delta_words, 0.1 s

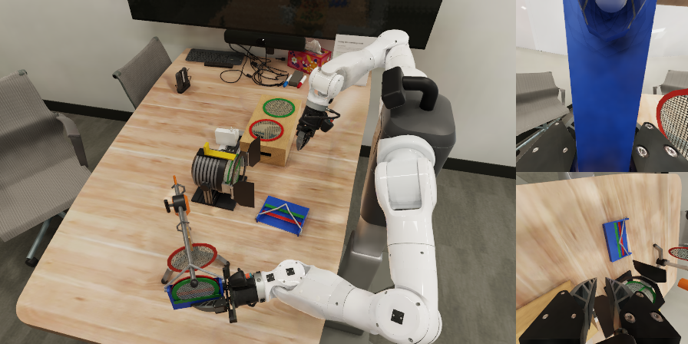R 151 846 965, -29 91 -29, -57 -41 -71, 16. L -162 874 392, -98 4 -18, -18 3 98, 21. Camera 1042, 0 71 70, 100 0 0

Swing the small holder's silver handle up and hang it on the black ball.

R tipaway 0 close 1 L left 7 down 2 away 25 tipaway 0 close 21
